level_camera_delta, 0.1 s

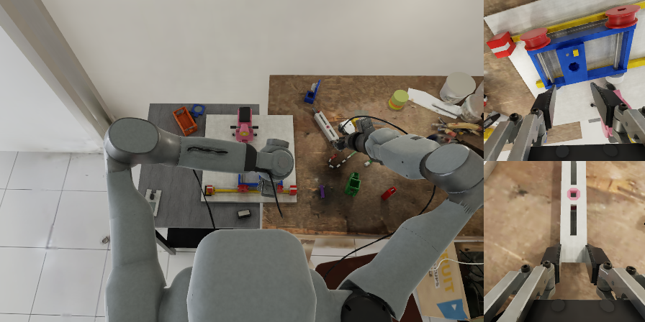R 335 1216 616, -22 86 45, 90 0 44, 28. L 73 1117 464, 1 93 36, -98 -5 17, 42. Camera 1229, -1 91 40, 100 1 0

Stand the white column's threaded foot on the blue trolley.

R500495499500500500472 L512503505516525509501
